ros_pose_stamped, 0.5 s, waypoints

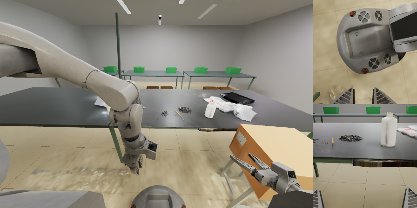R 232 -521 117, 94 7 -34, 8 -100 0, 119. L 122 113 192, 0 0 -100, -97 22 0, 26. Base. Camera -107 28 693, 87 0 -49, 0 -100 1
right_pose: {position: {x: 0.2323, y: -0.5206, z: 0.1174}, orientation: {x: -0.819, y: -0.032, z: -0.572, w: 0.022}}
right_gripper: {position: 0.1189}
left_pose: {position: {x: 0.1222, y: 0.1125, z: 0.1924}, orientation: {x: 0.624, y: -0.782, z: 0.001, w: 0.002}}
left_gripper: {position: 0.0257}
base: {forward: 0.0000, left: 0.0000, turn_left: 0.000}

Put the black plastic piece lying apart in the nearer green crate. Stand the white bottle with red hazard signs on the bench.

right_pose: {position: {x: 0.2325, y: -0.5205, z: 0.1169}, orientation: {x: -0.820, y: -0.031, z: -0.572, w: 0.022}}
left_pose: {position: {x: 0.1222, y: 0.1125, z: 0.1924}, orientation: {x: 0.626, y: -0.780, z: 0.000, w: 0.001}}
left_gripper: {position: 0.0259}
base: {forward: 0.0217, left: 0.0000, turn_left: -0.010}
